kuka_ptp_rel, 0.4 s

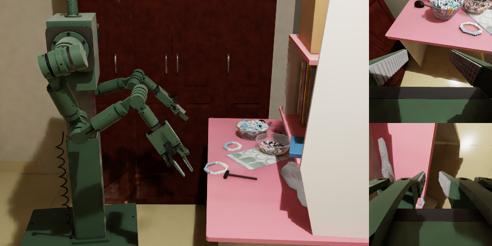R joints 105 -115 91 113 -23 -94 -102, 483 -408 107, 53 1 -85, -85 -2 -53, 30. L joints -75 -113 129 -109 51 69 -27, 568 240 103, 71 4 -70, 1 -100 -4, 85. Torso joints 221. Base. Head 0 43. Camera 278 -1944 869, 12 93 -34, 99 -13 0

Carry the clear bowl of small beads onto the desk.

R: GRIP(29.5)
SET_base({forward 19.1, left 6.4, turn_left 1.44})
